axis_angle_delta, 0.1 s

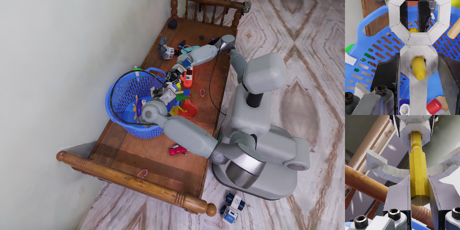R 479 52 419, 13 97 19, 80 -21 57, 13. L 465 103 457, 19 -80 -57, -80 21 -56, 27. Camera 241 638 1180, 16 -49 -86, -95 -31 0

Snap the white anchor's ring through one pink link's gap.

right position: -0.3 0.8 0.6; rotation: 0.73 -0.08 0.68 0.2; gripper: 0.0
left position: -0.1 0.0 0.0; rotation: 0.58 0.41 -0.70 0.1; gripper: 0.0
